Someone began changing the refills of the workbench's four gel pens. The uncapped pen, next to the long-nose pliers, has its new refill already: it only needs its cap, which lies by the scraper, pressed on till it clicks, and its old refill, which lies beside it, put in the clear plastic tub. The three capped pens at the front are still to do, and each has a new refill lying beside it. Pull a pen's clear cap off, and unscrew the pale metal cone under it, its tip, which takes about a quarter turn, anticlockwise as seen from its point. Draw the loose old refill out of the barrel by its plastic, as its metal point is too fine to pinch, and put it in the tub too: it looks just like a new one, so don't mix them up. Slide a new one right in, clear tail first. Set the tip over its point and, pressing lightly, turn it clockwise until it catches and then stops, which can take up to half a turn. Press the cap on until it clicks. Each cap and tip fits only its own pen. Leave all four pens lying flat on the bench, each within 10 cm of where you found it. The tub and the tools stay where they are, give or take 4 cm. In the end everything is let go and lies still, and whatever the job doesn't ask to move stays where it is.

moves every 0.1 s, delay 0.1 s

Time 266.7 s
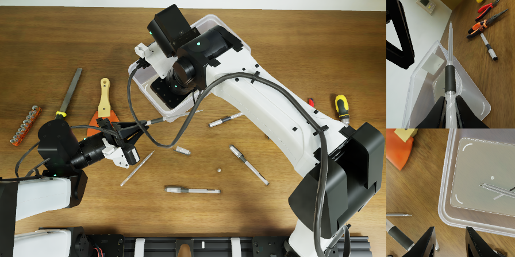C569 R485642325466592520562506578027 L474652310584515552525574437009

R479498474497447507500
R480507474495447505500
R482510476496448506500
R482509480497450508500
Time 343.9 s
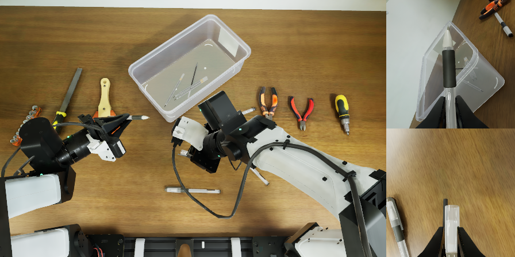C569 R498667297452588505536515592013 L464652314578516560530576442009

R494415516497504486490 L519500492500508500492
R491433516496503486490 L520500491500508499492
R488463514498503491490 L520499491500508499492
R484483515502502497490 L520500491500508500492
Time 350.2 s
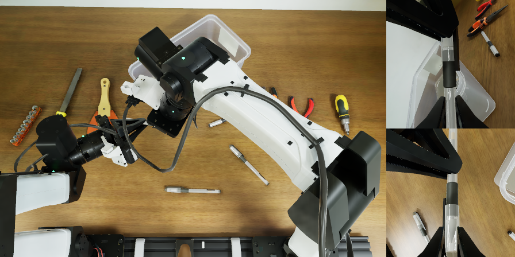C569 R484645306471596498543514589012 L473652311585515551522577440009

R485505497498497504490 L518488481503515496492
R486505496498497504490 L518488481503515496492
R485505496498497504490 L518488480503515496492
R486505496497497504490 L518489480502516496492
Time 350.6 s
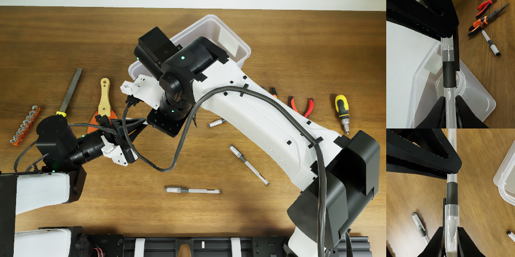C569 R484645306472596499543514589012 L473652312585515551522577440009

R485505496497497504490 L518489480502516496492
R485505496497497504490 L518489480502516496492
R486505495497497505490 L518488479502516496492
R486505494497497505490 L519488479502516496492
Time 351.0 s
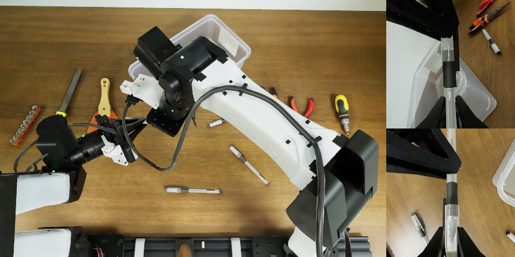C569 R483645307472596499543513589012 L473652312584516552523577440009

R486505494497497505490 L519488479503516496492
R491503494497498503490 L512492484501512497492
R497502494498499502490 L506497490500507498492
R499501495498499501514 L504498492499505498492
R502500494498500500514 L501500495499502499492
R501500495498500501511 L501500495
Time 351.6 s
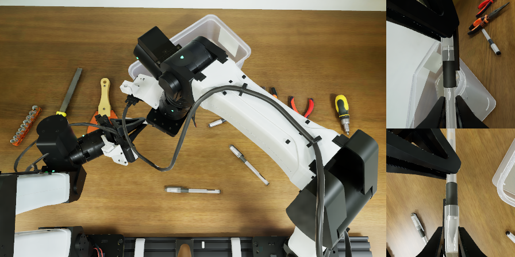C569 R483645307472596499543513589019 L473652312585516551522576439009

R502500495 L500501497
R505496494 L500501497
R508493494 L500501497
R516484492 L500501497
R524475490 L500501497
R540474489503497501500 L497504495494497500492
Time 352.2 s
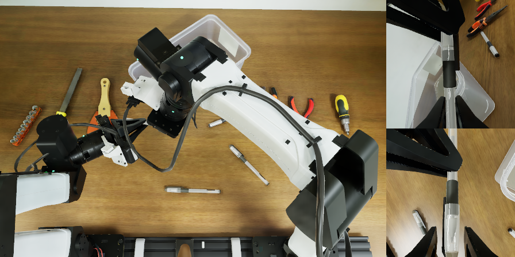C569 R486644304474597496543515589025 L473652311585515550522576439009

R554476490509495501500 L495507493490494501492
R573489486512491498500 L489512490481485502492
R582503485514489495500 L483519489474477504492
R560508490510490495500 L479522489470472506492
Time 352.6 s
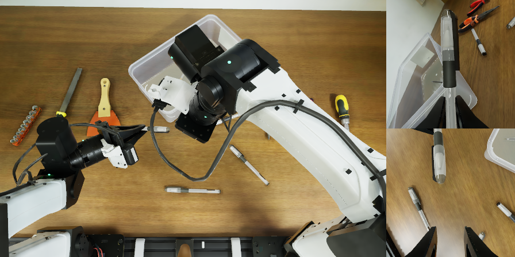C569 R501638302473596504541508591025 L472655307582526551525564428009

R533507493506492496500 L476523492469470507492
R514507495502494497500 L474524494469468508492
R511508494499496497500 L473522497469467508492
R510506494499498498500 L472517500470467509492
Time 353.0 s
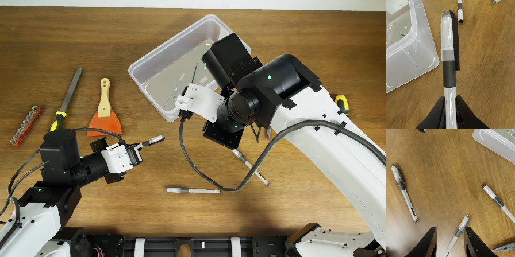C569 R510638301475596510536500593025 L467665299565554553541534415009

R509506493 L472515500470466508492
R508504494 L473515500470466508492
R506500497 L475517500469466508492
R504499499 L479519501477473507492
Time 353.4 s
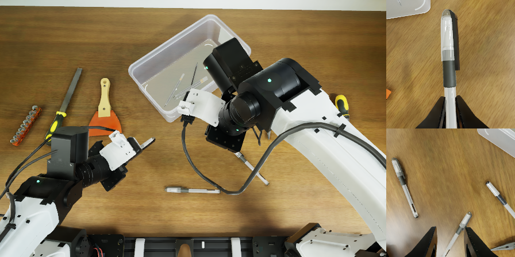C569 R512640300476597509534500594025 L461672295544579543562507422009

R502500498 L482520502487480506492
R501501498 L487522502494488504492
L492524502498493503492
L493526496497496503492
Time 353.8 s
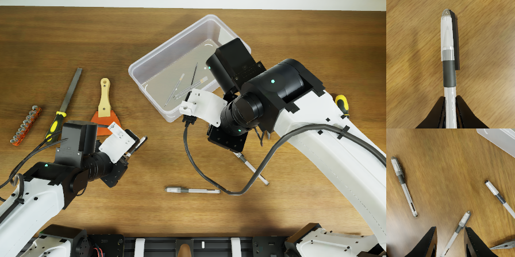C569 R512640299476597509534500594025 L458679297533586538575500434009

L494524493496497503492
L495515495498498502492
L495510495498498502492
L495507495499499502522
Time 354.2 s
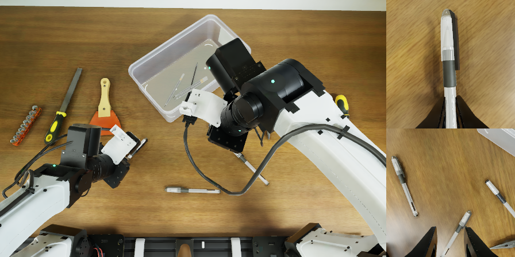C569 R513640299476597509534500594025 L457683296532587537576499435009

L495506496499499502522
L495506496499499502516
L496506496499499502500
L496505496
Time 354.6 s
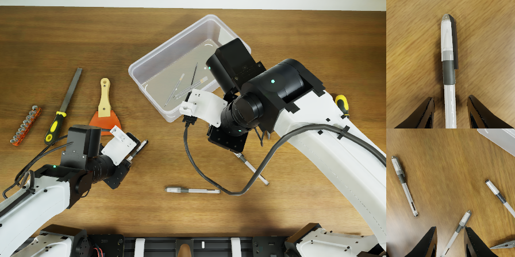C569 R513640299476597509534500594025 L457684296532587537576499435030

L497503498
L498501500
hold
L499498500
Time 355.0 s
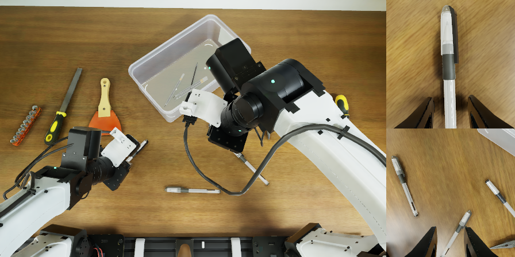C569 R513640299476597509534500594025 L456685295531588536577500436030

L500495500
L500487500
L500479501
L501460507503500500500
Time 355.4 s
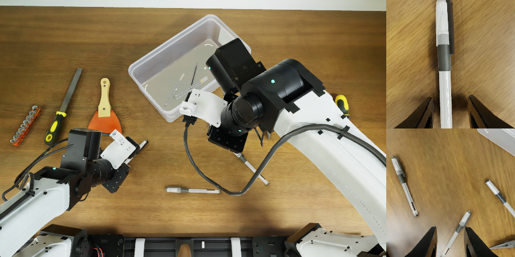C569 R513640299476597509534500594025 L456685292530590532577498436030

L502445513505500499500
L502427516507500499500
L502416514507500499500
L503436514508500498500
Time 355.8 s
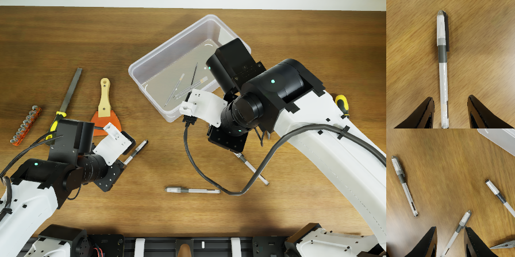C569 R513640299476597509534500594025 L455670291529591530577497436030

L503462514508499498500
L502486505503499499500
L501490502
L501490503
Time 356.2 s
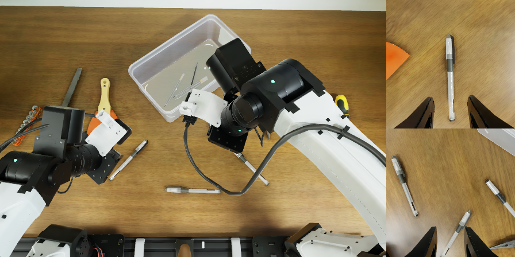C569 R513640299476597509534500594025 L456660294529589535577500436030

L501490503
L501490504
L501493503
L501496501
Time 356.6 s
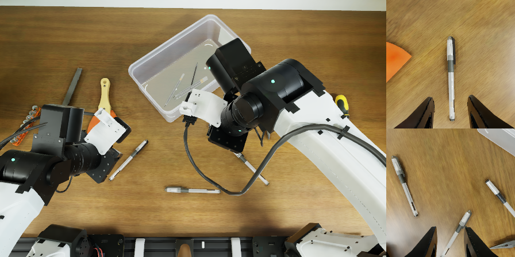C569 R513640299476597509534500594025 L456658295529589536577500436030

L501498500
hold
hold
hold
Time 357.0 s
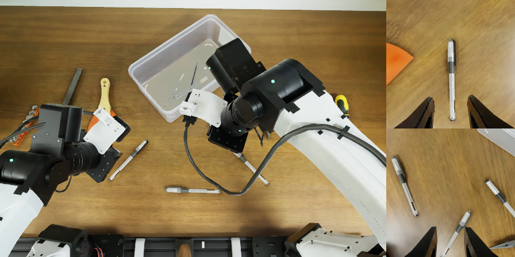C569 R513640299476597509534500594025 L456657295530588536577500437030

hold
hold
hold
hold
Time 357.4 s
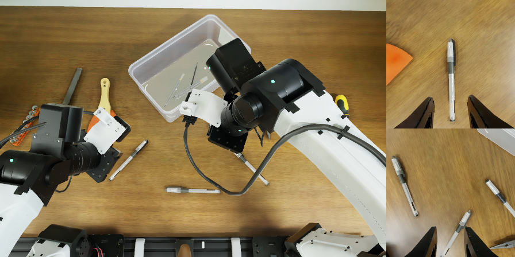C569 R513640299476597509534500594025 L456657295530588536577500437030

hold
hold
hold
hold
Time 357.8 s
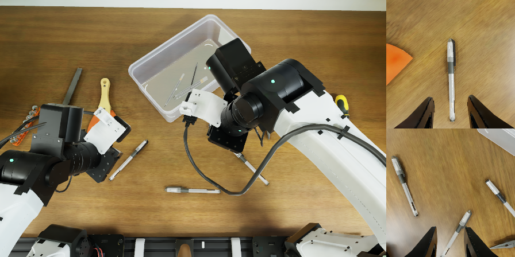C569 R513640299476597509534500594025 L456657295530588536577500437030

hold
hold
hold
